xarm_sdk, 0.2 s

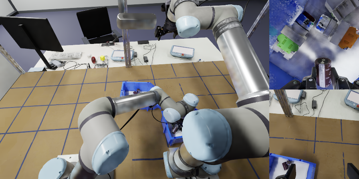R 579 -243 547, 50 0 -87, 9 -99 5, 88. L 232 -306 67, -6 7 -100, -71 -71 -1, 27. Camera -125 -33 915, 66 -1 -75, -5 -100 -3
right.set_servo_cartesian([579.2, -242.9, 546.6, 176.7, -29.9, 6.9])
right.set_gripper_position(849)
left.set_servo_cartesian([231.7, -306.4, 66.8, -179.7, 5.4, -44.9])
left.set_gripper_position(259)

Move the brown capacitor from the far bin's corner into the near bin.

right.set_servo_cartesian([579.1, -242.9, 546.5, 176.7, -29.9, 6.9])
right.set_gripper_position(850)
left.set_servo_cartesian([230.7, -305.4, 60.8, -179.7, 5.6, -44.9])
left.set_gripper_position(0)
